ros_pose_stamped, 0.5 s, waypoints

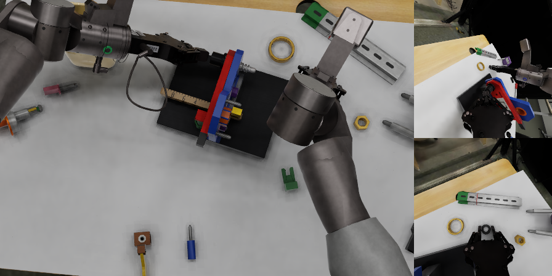R 495 -172 15, 46 -22 -86, -45 -90 -1, 28. L 496 36 80, 10 -86 -49, -53 -47 71, 0. Camera 149 -7 1087, 20 2 -98, 10 -99 0
right_pose: {position: {x: 0.4949, y: -0.1723, z: 0.0148}, orientation: {x: 0.938, y: -0.222, z: 0.259, w: 0.056}}
right_gripper: {position: 0.0276}
left_pose: {position: {x: 0.4955, y: 0.0361, z: 0.0800}, orientation: {x: 0.837, y: -0.215, z: 0.178, w: 0.470}}
left_gripper: {position: 0.0000}

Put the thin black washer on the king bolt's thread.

right_pose: {position: {x: 0.4946, y: -0.1719, z: 0.0457}, orientation: {x: 0.938, y: -0.244, z: 0.246, w: 0.014}}
right_gripper: {position: 0.0000}
left_pose: {position: {x: 0.4956, y: 0.0360, z: 0.0800}, orientation: {x: 0.838, y: -0.216, z: 0.178, w: 0.469}}
